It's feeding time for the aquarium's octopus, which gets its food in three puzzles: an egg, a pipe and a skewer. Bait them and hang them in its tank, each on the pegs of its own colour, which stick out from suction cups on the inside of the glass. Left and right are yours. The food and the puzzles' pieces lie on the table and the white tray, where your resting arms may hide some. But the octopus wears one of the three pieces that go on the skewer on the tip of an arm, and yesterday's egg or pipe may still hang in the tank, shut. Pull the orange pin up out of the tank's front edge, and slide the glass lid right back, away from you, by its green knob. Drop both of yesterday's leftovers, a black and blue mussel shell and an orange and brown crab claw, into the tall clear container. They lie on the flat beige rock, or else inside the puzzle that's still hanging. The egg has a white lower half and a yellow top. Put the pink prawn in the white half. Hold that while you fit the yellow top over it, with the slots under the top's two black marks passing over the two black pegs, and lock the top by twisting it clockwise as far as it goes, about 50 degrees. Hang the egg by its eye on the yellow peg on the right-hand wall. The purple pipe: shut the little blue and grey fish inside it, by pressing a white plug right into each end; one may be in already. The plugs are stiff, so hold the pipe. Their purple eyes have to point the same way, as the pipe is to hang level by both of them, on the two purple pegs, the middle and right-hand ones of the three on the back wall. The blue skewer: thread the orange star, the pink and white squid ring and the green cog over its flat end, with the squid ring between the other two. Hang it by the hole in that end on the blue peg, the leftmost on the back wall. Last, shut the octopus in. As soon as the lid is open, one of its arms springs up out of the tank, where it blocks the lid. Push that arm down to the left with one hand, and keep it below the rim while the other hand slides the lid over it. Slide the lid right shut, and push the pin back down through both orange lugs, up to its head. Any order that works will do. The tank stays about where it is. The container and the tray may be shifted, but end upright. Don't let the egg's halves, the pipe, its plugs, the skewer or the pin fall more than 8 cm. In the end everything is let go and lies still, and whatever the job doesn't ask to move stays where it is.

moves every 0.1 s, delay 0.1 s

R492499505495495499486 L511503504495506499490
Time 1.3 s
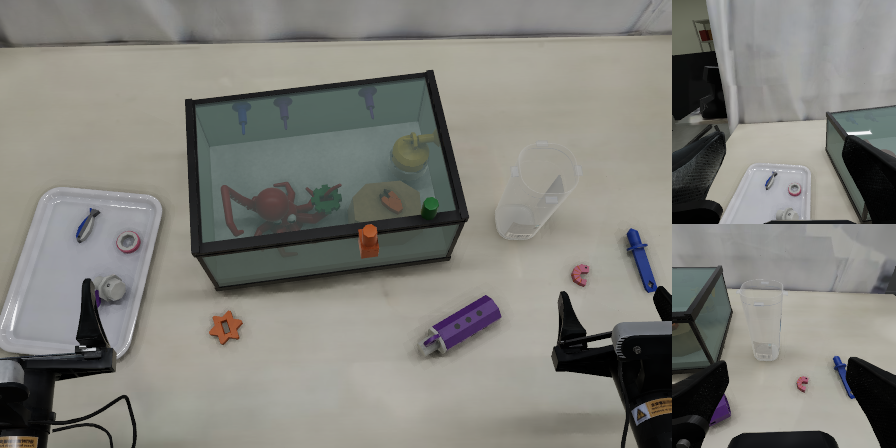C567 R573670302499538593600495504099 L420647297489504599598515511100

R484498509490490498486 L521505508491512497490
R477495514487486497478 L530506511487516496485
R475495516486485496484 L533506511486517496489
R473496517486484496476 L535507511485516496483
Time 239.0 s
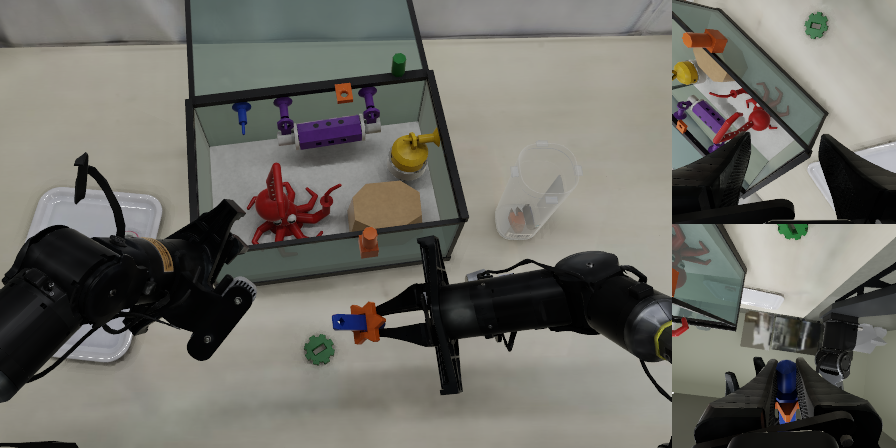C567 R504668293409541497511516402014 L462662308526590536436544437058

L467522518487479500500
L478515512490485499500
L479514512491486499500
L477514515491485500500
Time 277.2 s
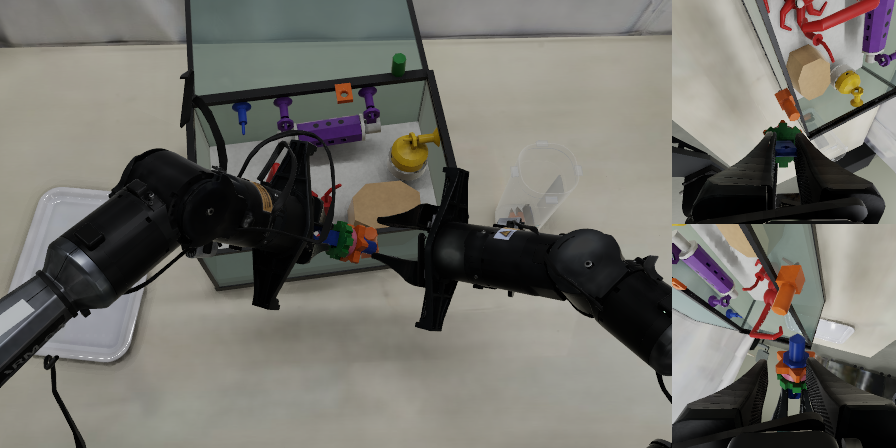C567 R509658314427558537482535408032 L492655314543587522523466591015

R507502512510490490500 L494504530507503505490
R504505514510490490500 L492506542511505507490
R503508510506493492500 L495505533509504505490
R504508511506492492505 L494506534510506507490
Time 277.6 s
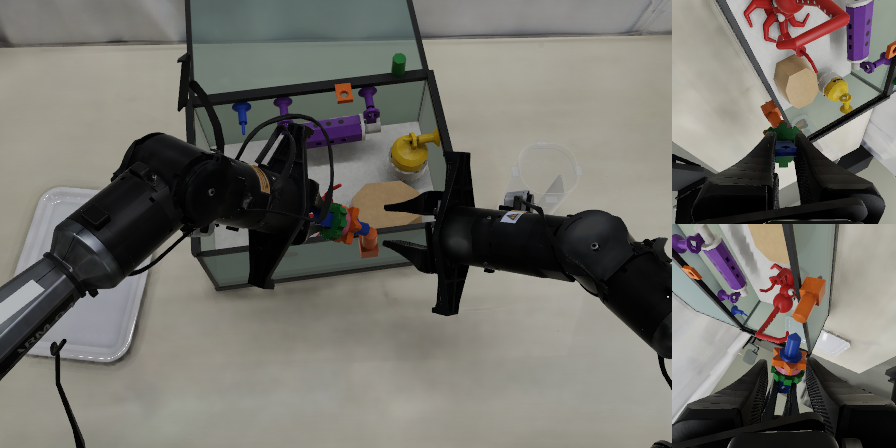C567 R510657318429560537494547412032 L489656322541587526526462589015

R504508513507491491505 L493508538510508508490
R504508515508490491500 L493509541511509510490
R504508516510489490500 L491510544512510511490
R505509517511488489500 L490511544513511512490
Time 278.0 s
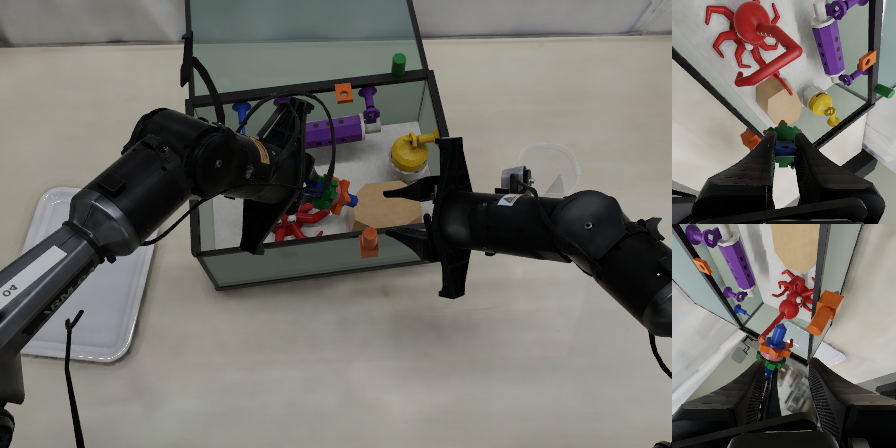C567 R511658323430562537505556417036 L487659332536588531535456583015

R505508515509490490500 L491510538511510511490
R505508516510488489500 L490511537511511512490
R505509519511487488500 L488513539511513514490
R506509522513485487506 L484515538511515517490
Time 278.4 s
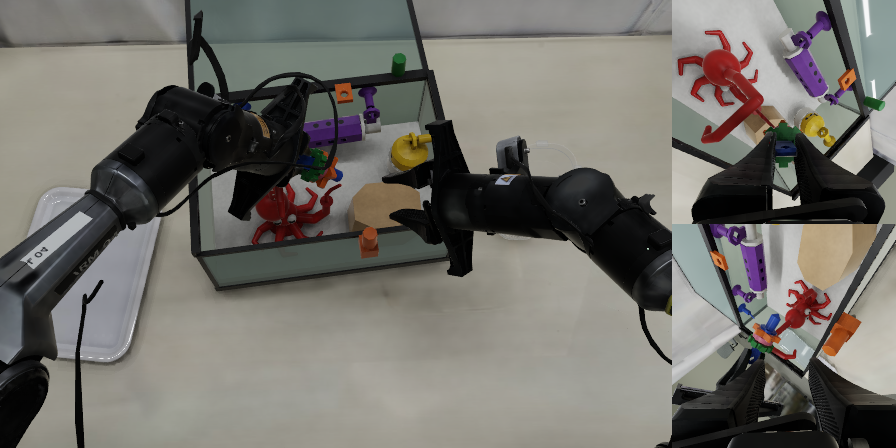C567 R512658329432563537520565426036 L483663344529588537549453573015

R506510522513484486506 L481517535511516518490
R507510522514484486505 L480518527509517519490
R507510522514484486500 L480519523507518519490
R507510522514483486500 L480519518505518519490
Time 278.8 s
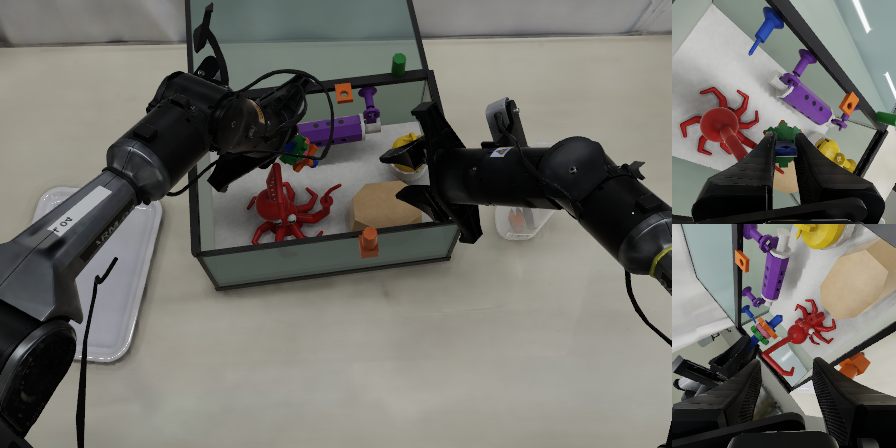C567 R512659336434565537539572443043 L477669353520589541569458559015

R507509523513483486500 L480519516504518519490
R507509522513483486500 L481520514503518519490
R507509522513483486500 L482521512503518519490
R508510522513483487500 L482522511502519519490
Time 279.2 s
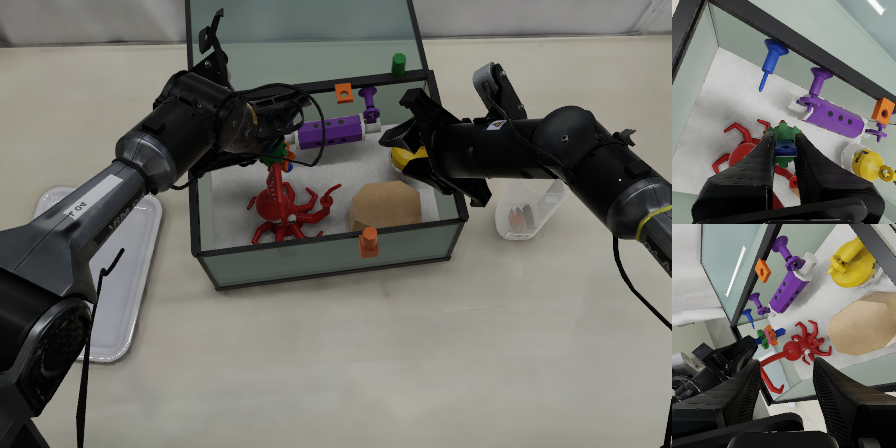C567 R513660344436568537557574464044 L471675356510591540586472542015

R508510521513483487500 L483522511502519518490
R508510521513483487500 L483523511501519518490
R507509522514483486500 L484524511500519518490
R508509522514483486500 L489518508500514513490
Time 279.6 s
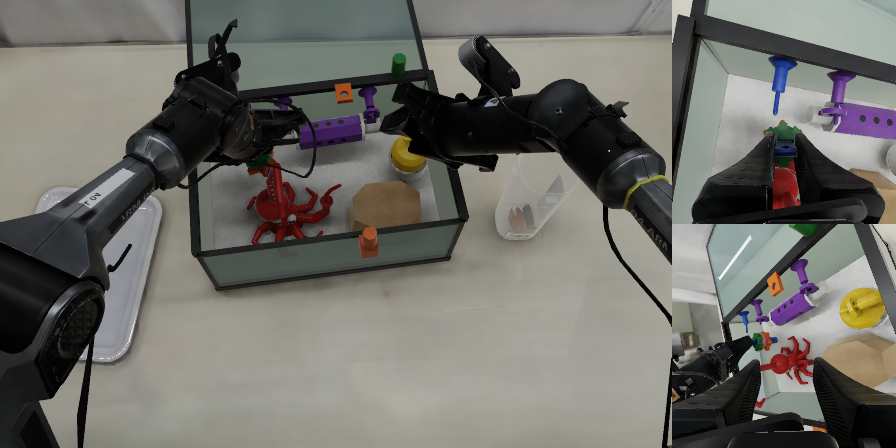C567 R514661352438569537572569491044 L465683359500592539597491521015

R508509522513483486500 L494510505500508508490
R508510521513483487500 L497503504501504504490
R508510521513483487500 L499502504
R509510521513483487500 L499502503
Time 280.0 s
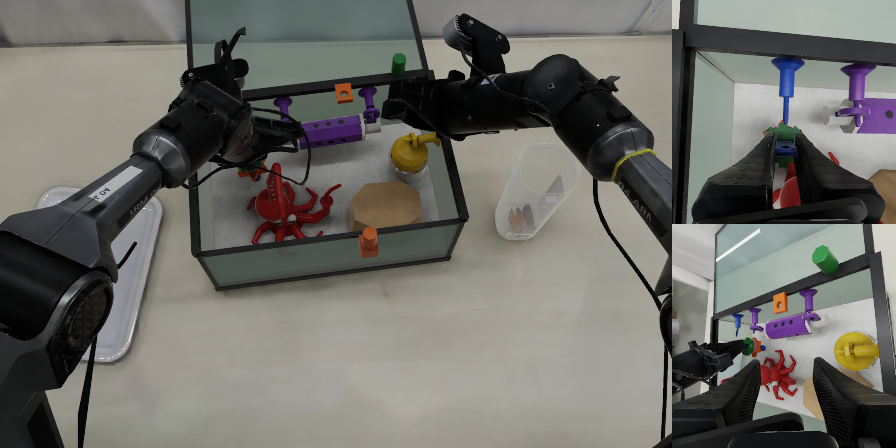C567 R515662359440570538579560513044 L463685359498592539599496515015

R509510521513483486500 L499502503
R509510521513483486500 L500502503
R509510521513483486500 L500501502
R509510521512483487500
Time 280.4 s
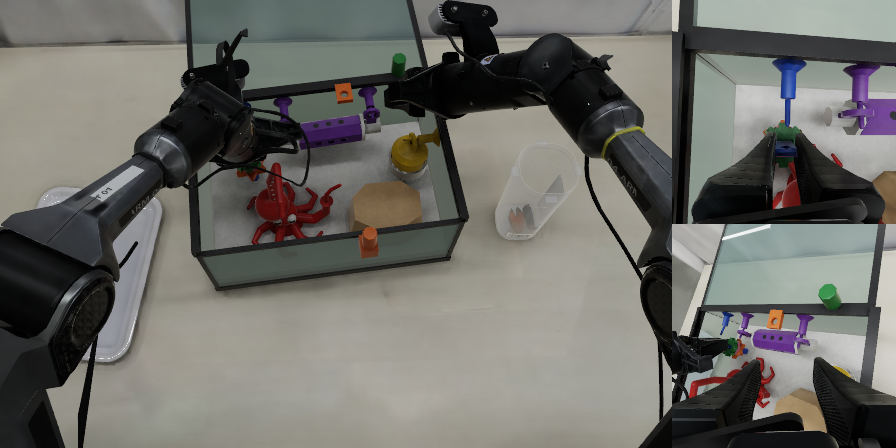C567 R516663366442572539581546537044 L463686360497592539599497514015

R509509521512483487500 L501498501
R509509521512483487500 L501498501
R509510521513483486500
R508509513508489490500
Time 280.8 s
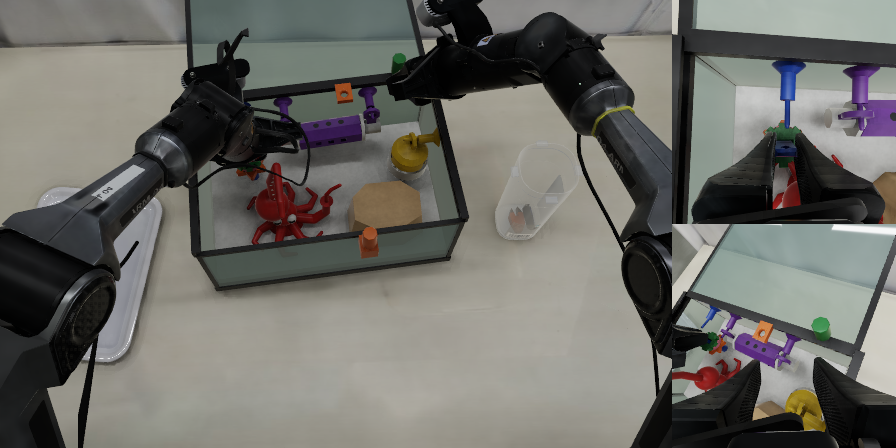C567 R517665374443572539576527560044 L463685360497592539599497514015

R508509512507490491500
R508509512507490491500
R508508513507490491500
R507508508504493493500
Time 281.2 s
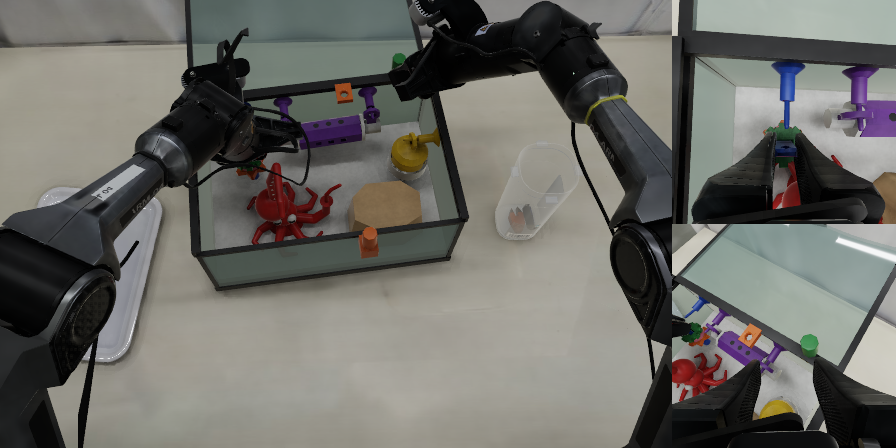C567 R517665378445573540571516569044 L463685360497592539599497514015

R507508507503494494500
R507508507504494494500
R507508508504493494500
R508508509504493494500
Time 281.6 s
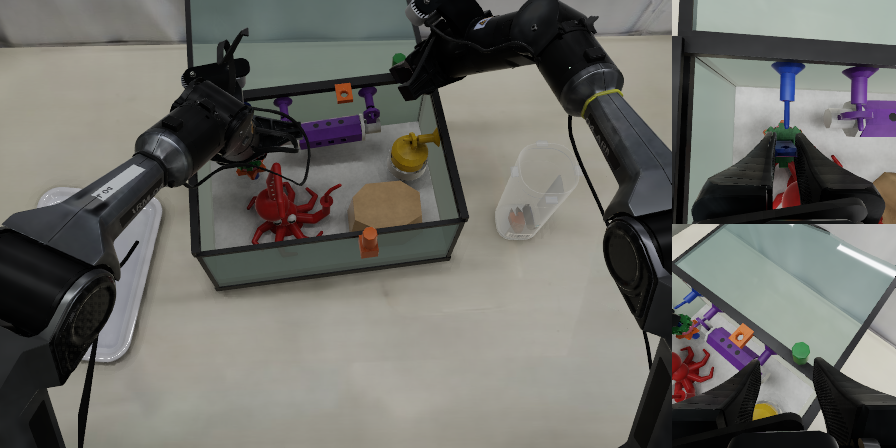C567 R518666380445573541566508575044 L463685360497592539599497514015

R508508509504493494500
R507508506502496495500
R506508502501498497500
R505507501
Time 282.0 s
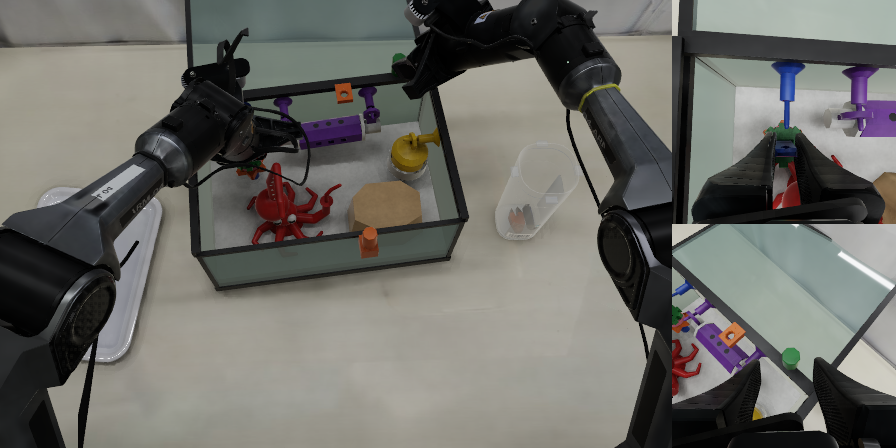C567 R518666383446573541562501579044 L463685360497592539599497514015

R505507500
R505507500
R505507500
R505506500
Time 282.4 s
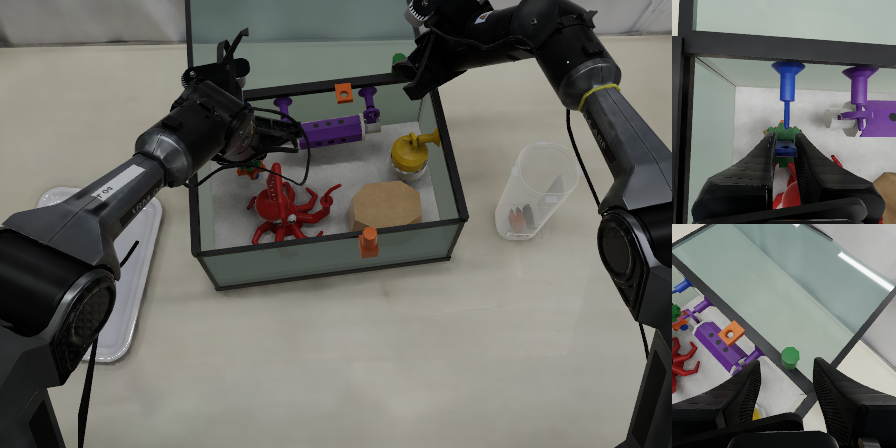C567 R519666383446573541561500579044 L463685360497592539599497514015

R504505500
R502504500
R501503500
hold
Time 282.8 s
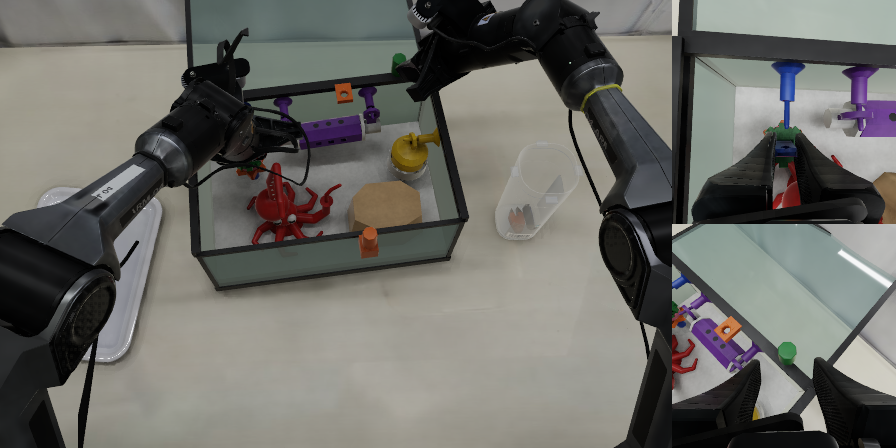C567 R520668383446574541561500579044 L463685360497592539599497514015

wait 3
L500500502
L499499505
L499499506
L498501506
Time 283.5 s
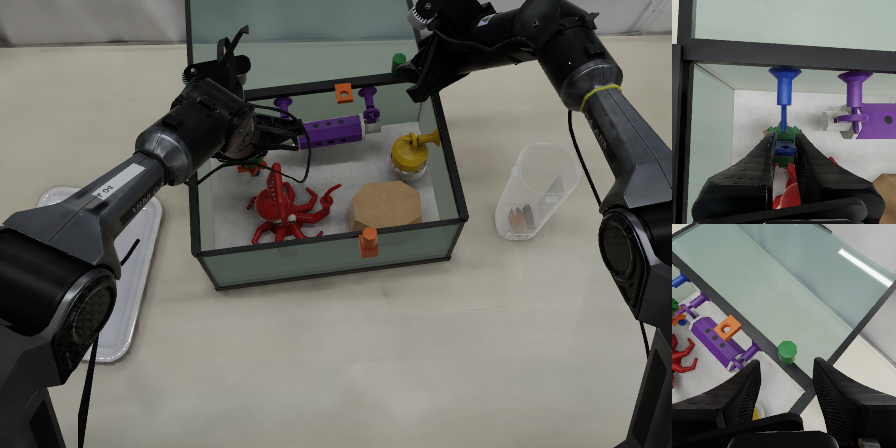C567 R520668383447574541561501579044 L463685361497591541599497513015

L497503503
L498503500
L499503498
L499503498
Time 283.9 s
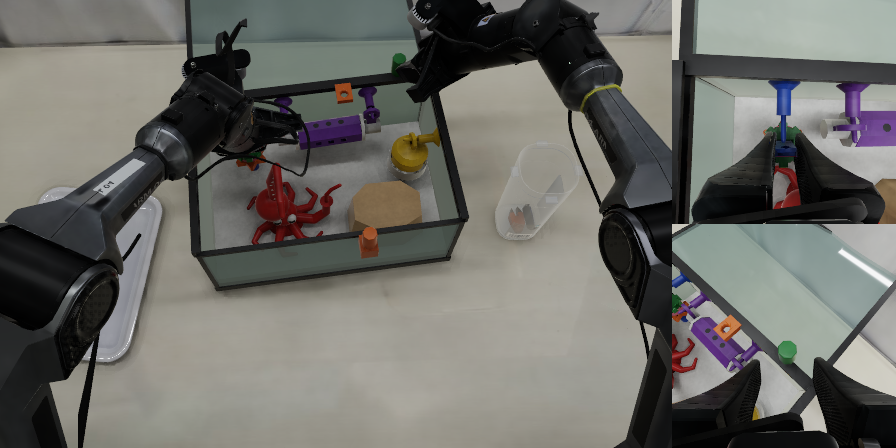C567 R520668383447574541561501579044 L463684363497591541599498513015

L499504501
L499504504
L498503504
L498503504
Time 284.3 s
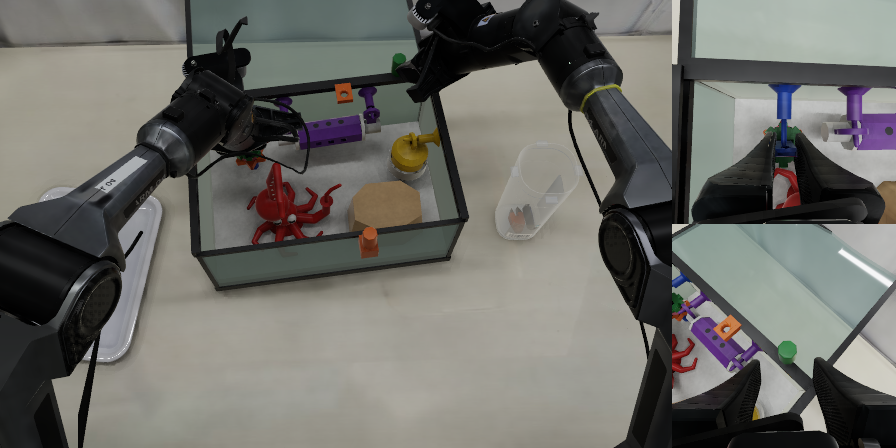C567 R520668383447574541561501579044 L463685364497591541599498513015

L499503505
L499503505
L499504506
L499504506
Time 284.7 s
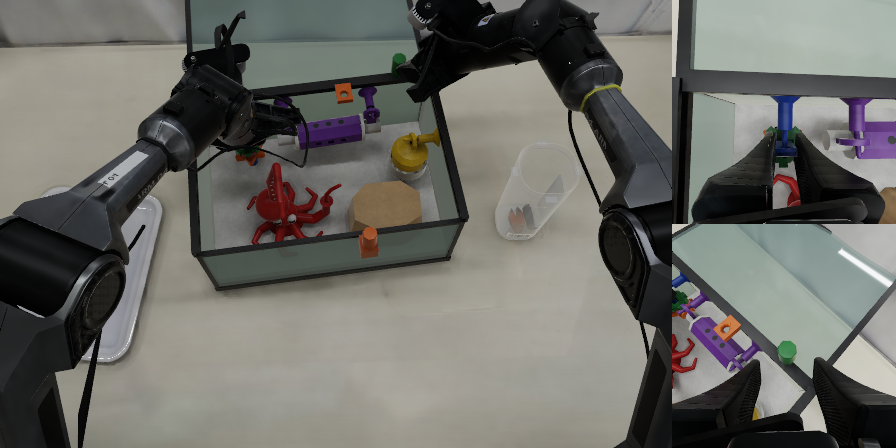C567 R520668383447574541561500579044 L462685366497591541599498513015

L499504505
L499503502
L499502500
L500502499
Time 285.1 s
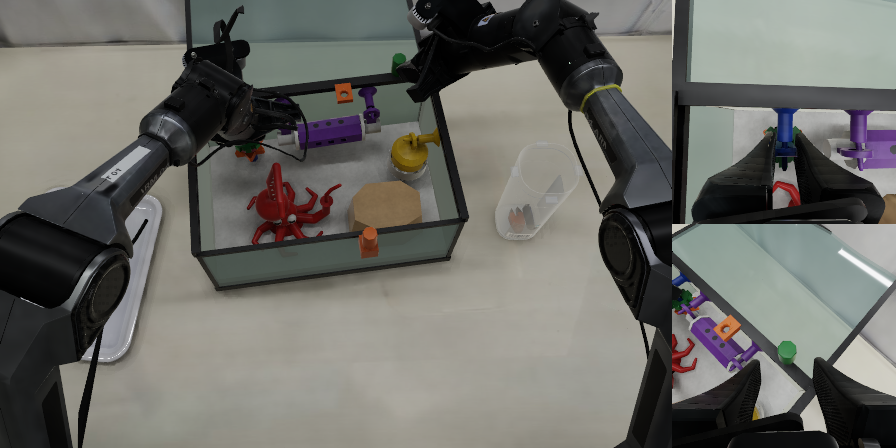C567 R520668383447574541561500579044 L462686368497591541599498513015

L500502499
L500502499
hold
hold
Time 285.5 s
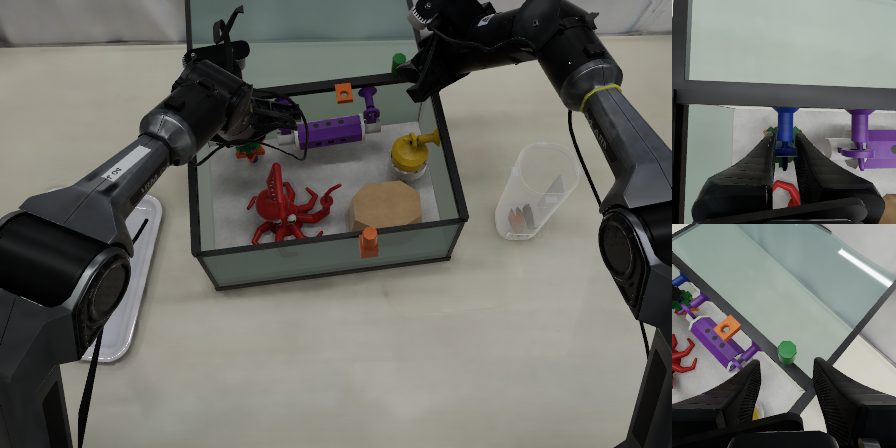C567 R520668383447574541561500579044 L462686368497592540599498513015

hold
L500500500499500500514
L500500500499500500514
L500500500500500500511
hold
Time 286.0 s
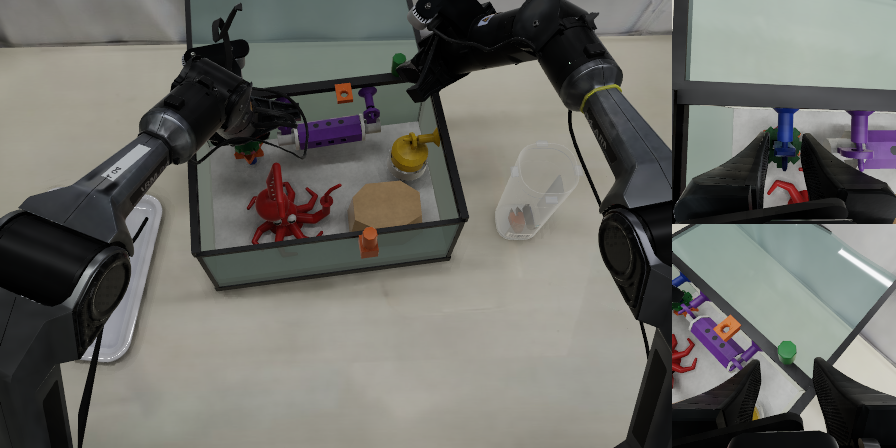C567 R520668383447574541561500579044 L462686368497592539599498513027

hold
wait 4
L500486492
L500471486
L510459478501500499486
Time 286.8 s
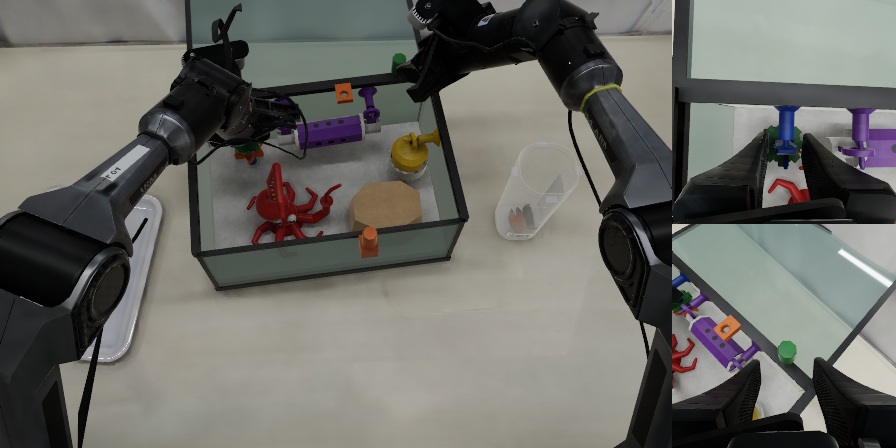C567 R520668383447574541561500579044 L462685367497592539599498514028

L521452473502500498486
L534455466502500497478
L540458462502500497485
L534471461
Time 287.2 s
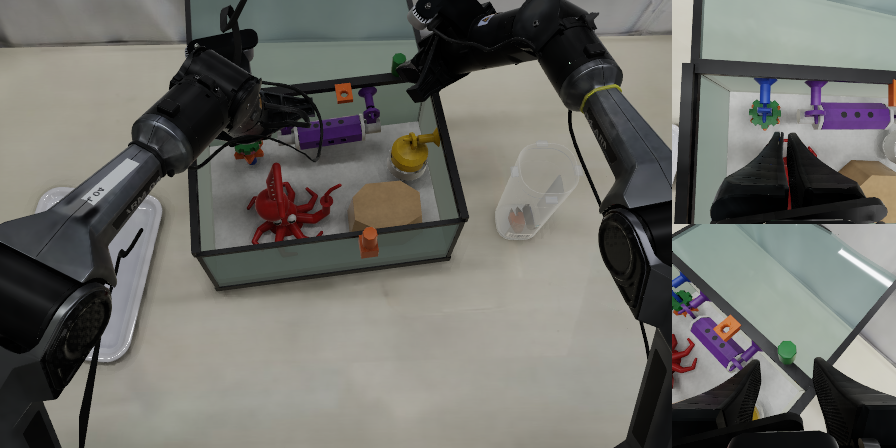C567 R520668383447574541561500579044 L470671359500591541599495513002

L527483462499500500500
L519492466
L510496476498499502500
L504502480498499503500
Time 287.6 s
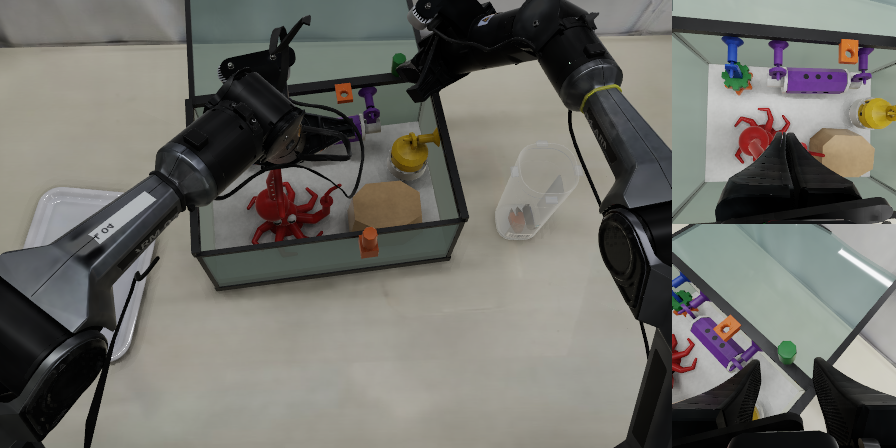C567 R520668383447574541561500579044 L481666347502592540599493512000

L500505482498499504500
L499507483497499504500
L499506485498500504500
L499504488498500503500
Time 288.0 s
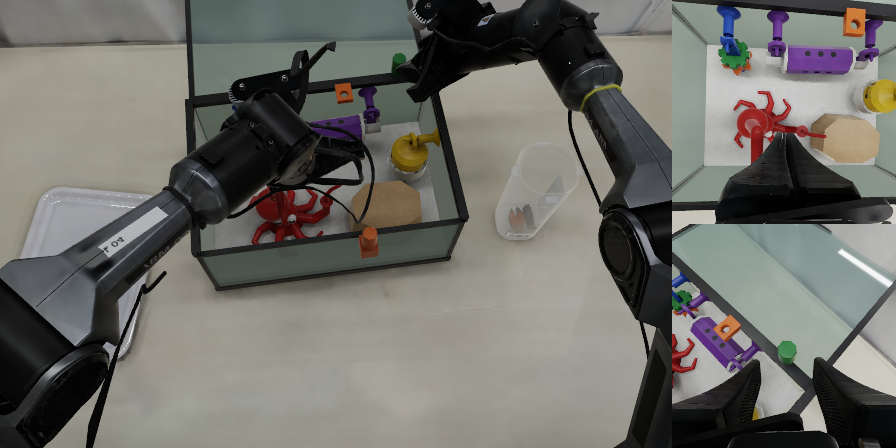C567 R520668383447574541561500579044 L482669342499593537599496513000

L499503489499500503500
L498501491
L498501491499500503500
L498500492
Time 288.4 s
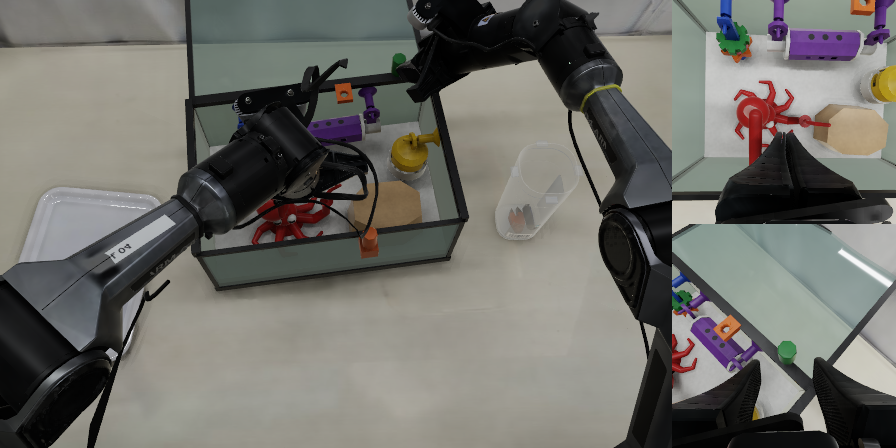C567 R520668383447574541561500579044 L483671339497594534599498513000

L499500492
L498500494
L498497497
L498495499
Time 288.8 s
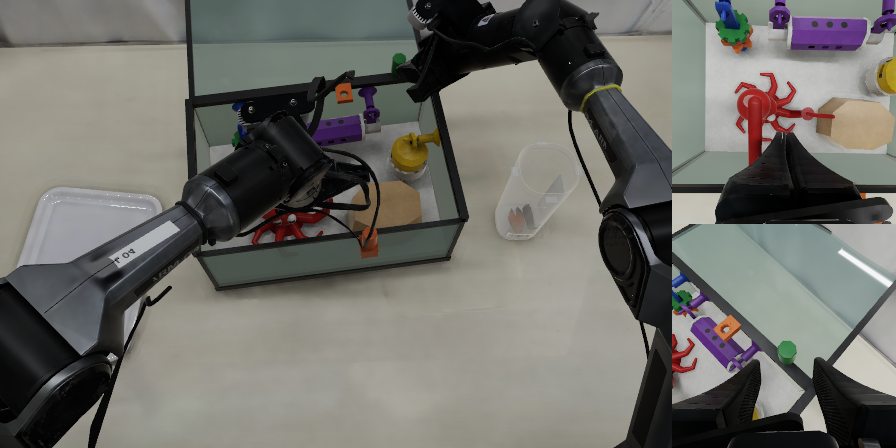C567 R520668383447574541561500579044 L483673336496594533599500513000

L498495500
L498495500
L498495500
L499496500
L499498499
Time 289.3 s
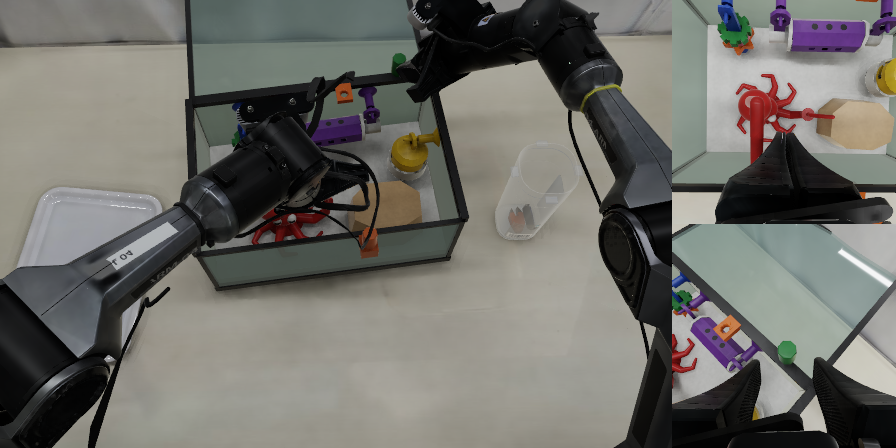C567 R520668383447574541561500579044 L483672336496594534599500513000

hold
hold
hold
hold
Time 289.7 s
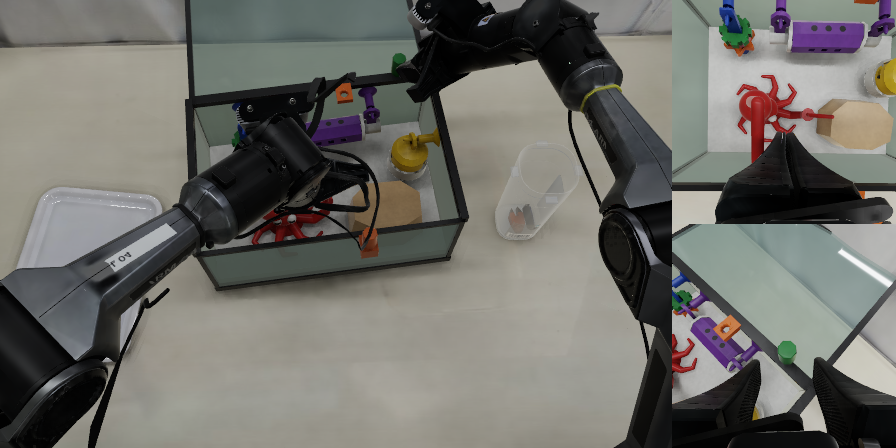C567 R520668383447574541561500579044 L483672336496594534599500513000

hold
R495507504 L499508500
R490513508 L497515500
R487516511 L489516500
R485514511 L481513501
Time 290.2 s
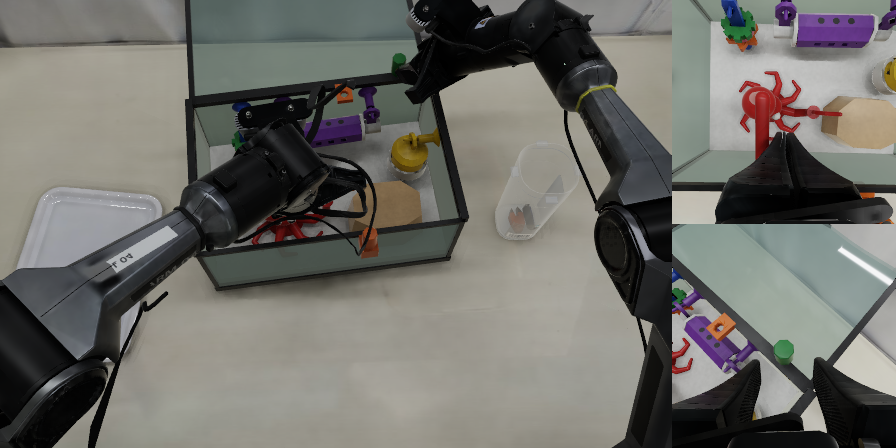C567 R519671384447575541562501579044 L481674335494594533599501513000

R486509509 L476511502
R487505507 L471511502
R491500505 L469515501
R493497503 L469518501499499501500
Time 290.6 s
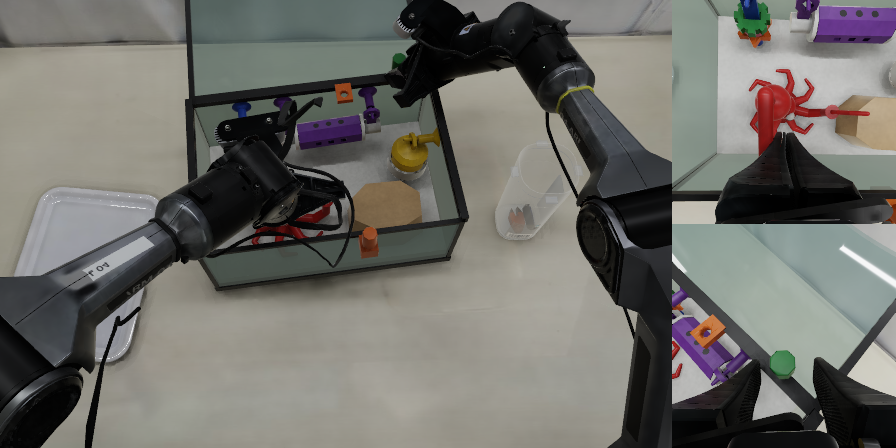C567 R516676386447575540561501579044 L475678334496594535599499513000

R495495502 L470521501
R495495502 L471523500
R495495501501500500460 L473526500
R496496501501500500460 L475528500
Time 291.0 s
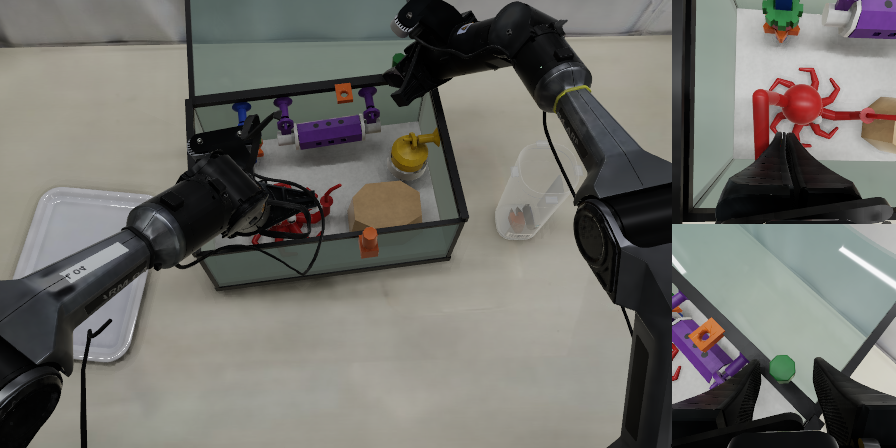C567 R516676387447574541561500579036 L467684333497594534599499514000

R497498500500500500471 L482520500
R499498501500500500483 L488512501
R501499487500500500483 L492508501
R502500472500500501483 L493506501
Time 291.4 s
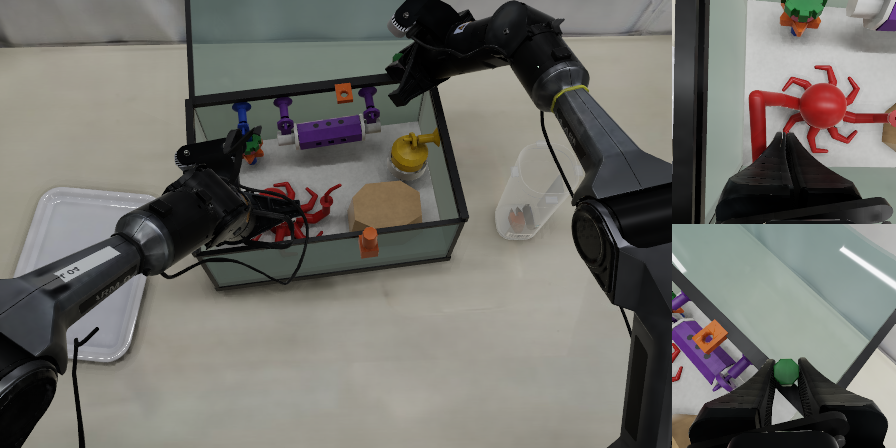C567 R515676386447575540561500579018 L463688333497594535599498514000

R503501459 L493506501
R504501455 L493506501
R504501454 L494506500
R504501454 L496505499
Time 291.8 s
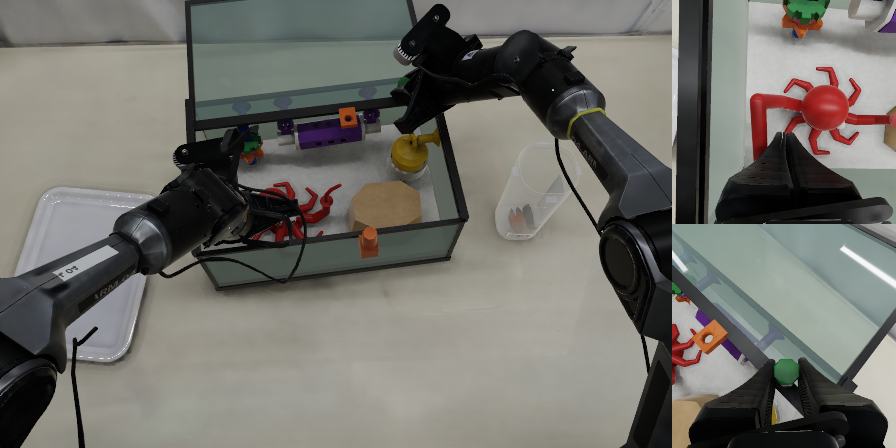C567 R517676375447575541561500579018 L462688333497594535599498514000

R503501456 L497504499
R503500462 L498502499
R502500468
R501500478
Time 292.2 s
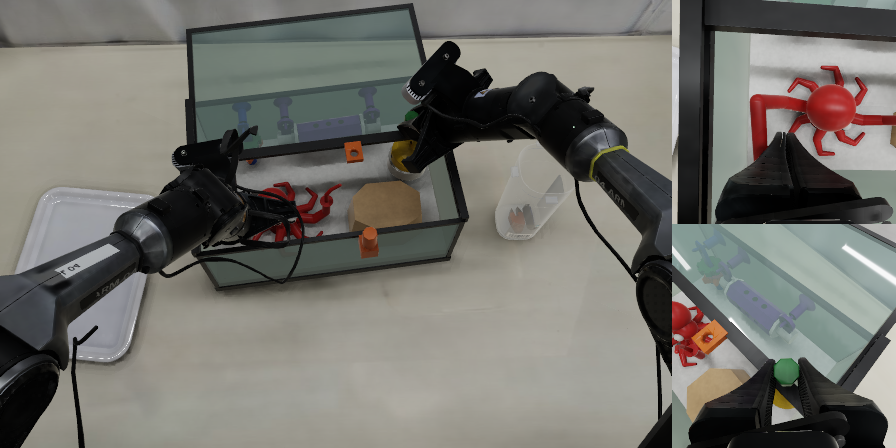C567 R519676362447574541561500579018 L462689333496594534599499514000

R501500482
R500500483
R500500483
R500500484
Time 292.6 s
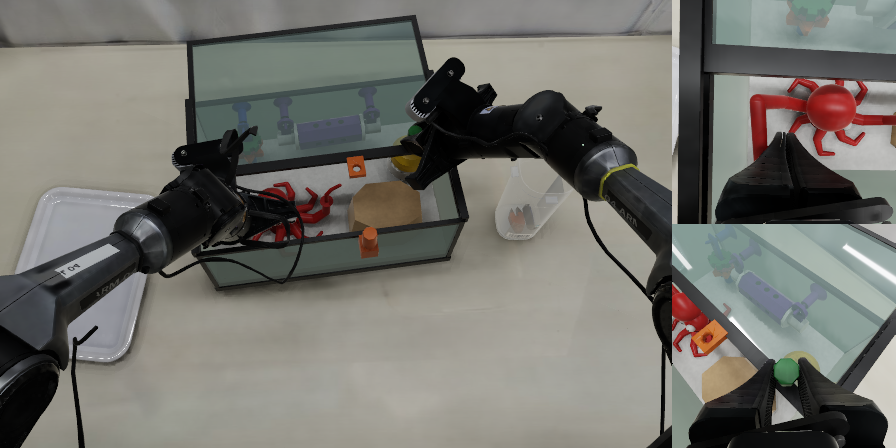C567 R519676357447574541561500579018 L462689333496594534599499514000

R500500485
R500500486
R500500486
R500500486
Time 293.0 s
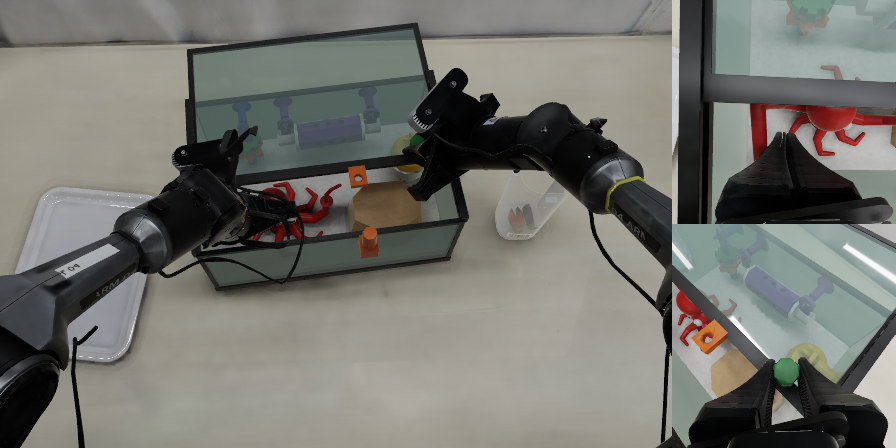C567 R520676353447574541561500579018 L462689333496594534599499514000

R500500489
R499500492
R499500495
R499500495
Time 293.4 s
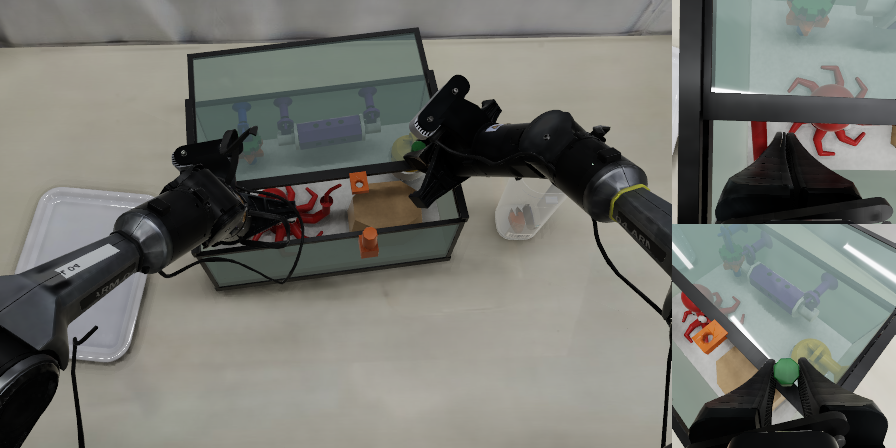C567 R520676352447574541561500579018 L462689333496594534599499514000

R499500495
R499500495
R499500496
R499500497
R499500498
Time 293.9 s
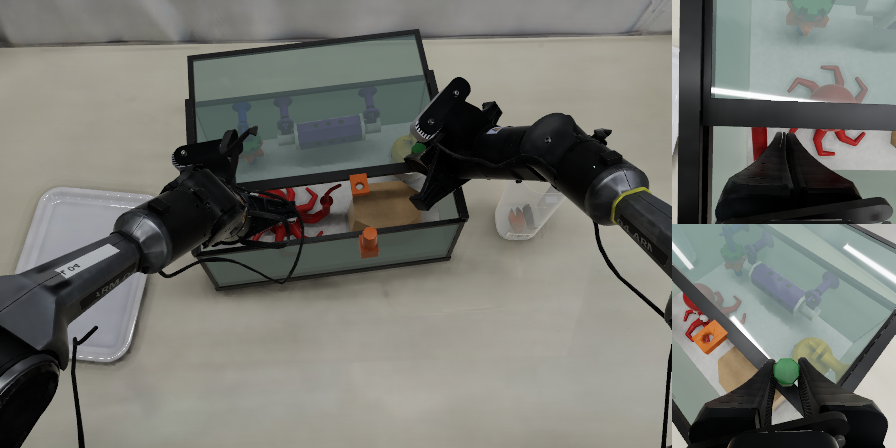C567 R520676351447574541561500579018 L462689333496594534599499514000

hold
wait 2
L508492498
L515484495
L514471490
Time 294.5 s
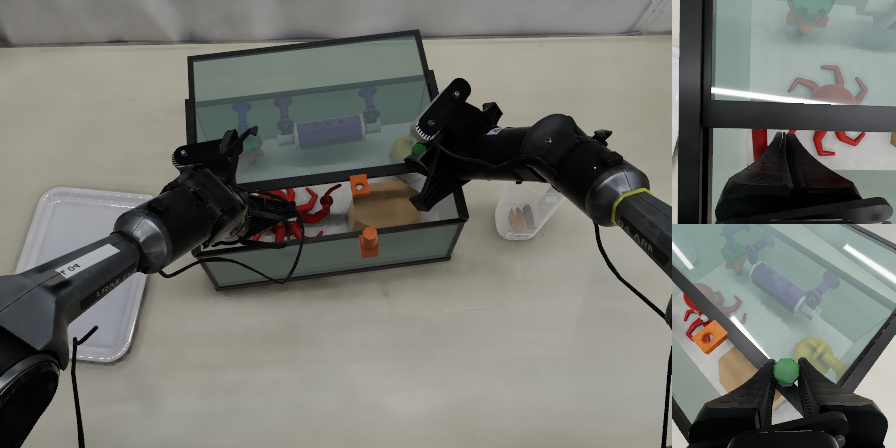C567 R520676351447574541561500579018 L462689333495594534599500513000

L510460487
L507461489
L513466489503504498514
L521469489506509496511
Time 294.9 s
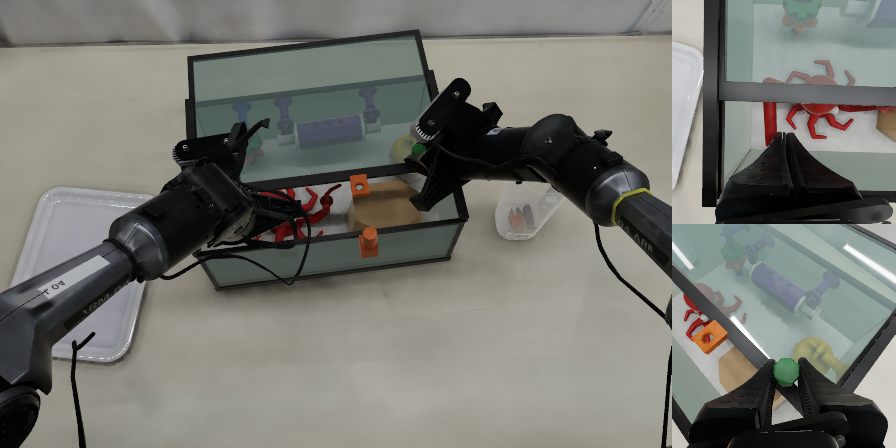C567 R520676351447574541561500579018 L463680329493594533599503513002

L532473488509516495523
L537477489511519494517
R500500490 L540482490512521494524
R501500480 L541483491513521493517
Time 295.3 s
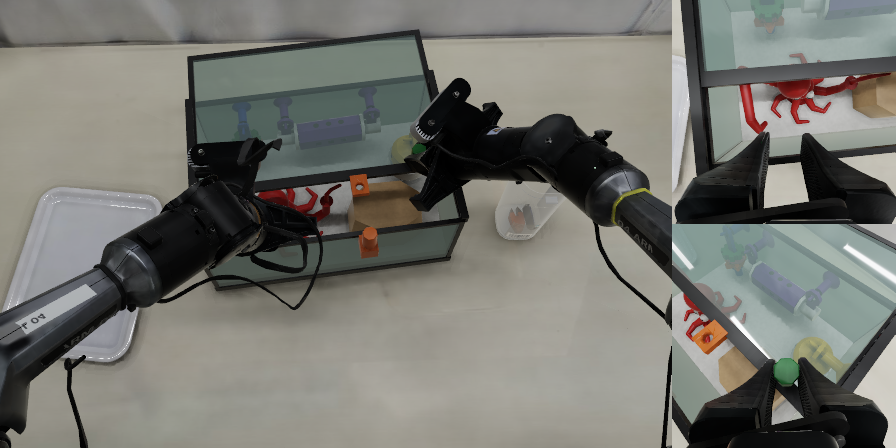C567 R520676350447574541561500579018 L470675325500592539600501498031

R502501472 L542483491513522493510
R502501470 L543483490513522492500
R501500480 L543483490513522492500
R500500491 L543483489513522492500
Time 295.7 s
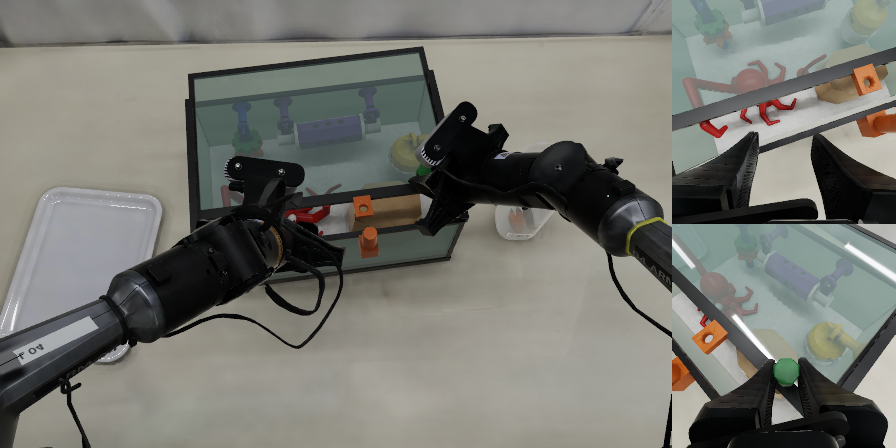C567 R521676342447574541561500579018 L481673322513587547597499476044

R499500498 L541483490512521493500
L538484491511519493500
L533485493509516494500
L529486494508513494500
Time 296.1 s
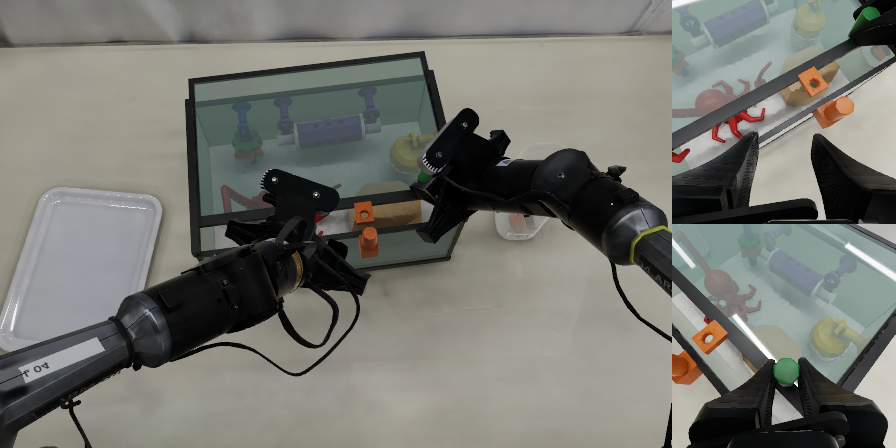C567 R522676341447574541561500579018 L490672319525581552590500456044

L525488495506511495500
L523490496505510495500
L521492496504508496500
L520493496504508496500
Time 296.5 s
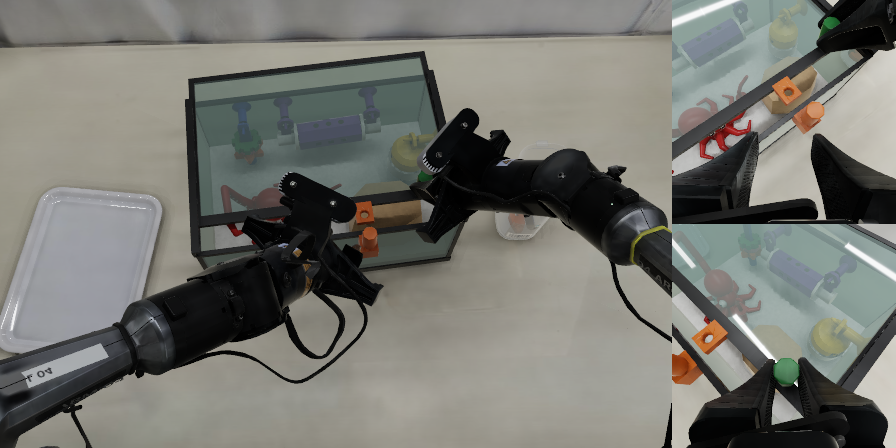C567 R522676341447574541561500579018 L496671318533578554585501447044

L520494496504508496500
L520494496504508496500
L517493496503506496500
L514493497502504496500
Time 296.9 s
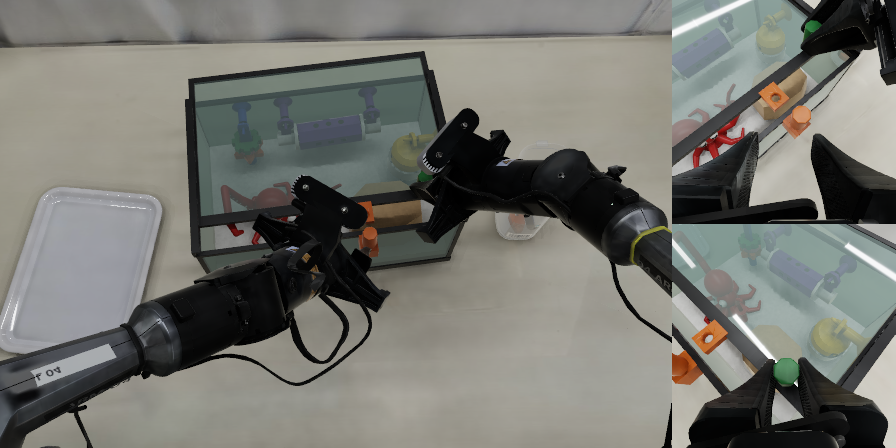C567 R522676341447574541561500579018 L499671318536576554581503441044

L512493497501503496500
L511493497501502496500
L511493497501502496500
L510494497500502496500
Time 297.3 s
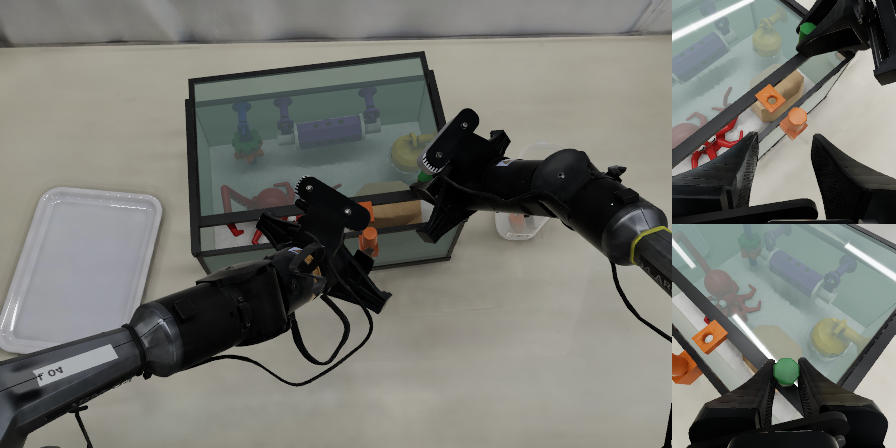C567 R522676341447574541561500579018 L499671318537575554581503441044

L509494498500502497500
L506495499
L504496499
L503496500
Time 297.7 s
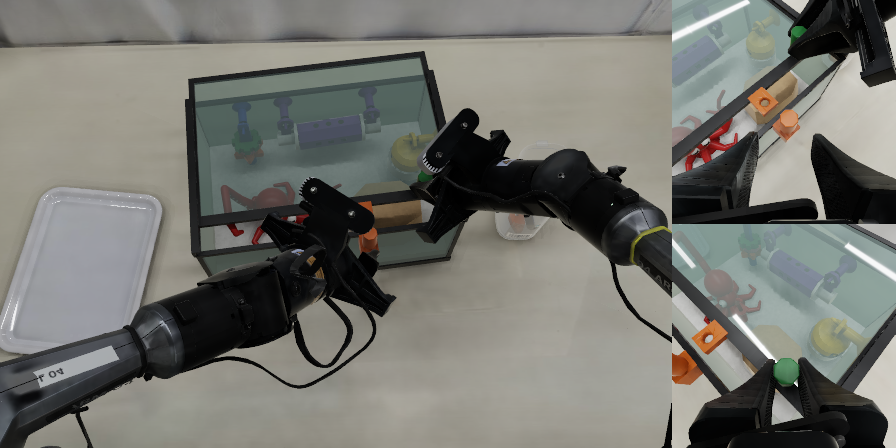C567 R522676341447574541561500579018 L501670317539575554579502439044

L502497501
L502497501
hold
hold
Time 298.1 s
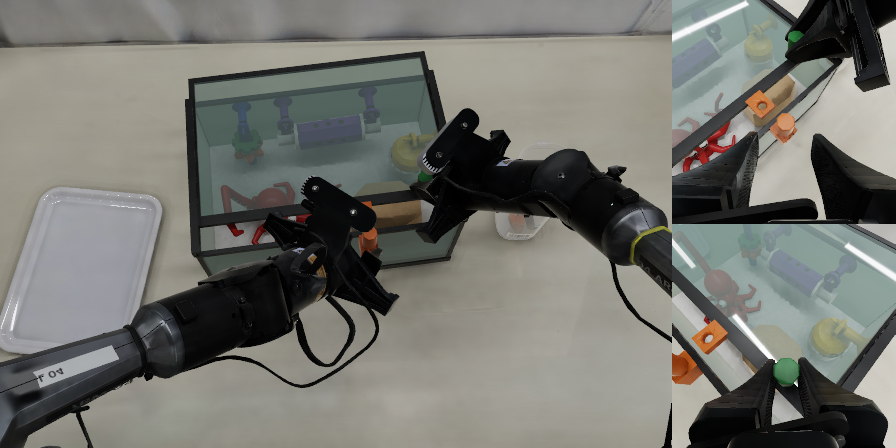C567 R522676341447574541561500579018 L502669318540574554579501439044

hold
hold
L503507505
L506514510
L508517512
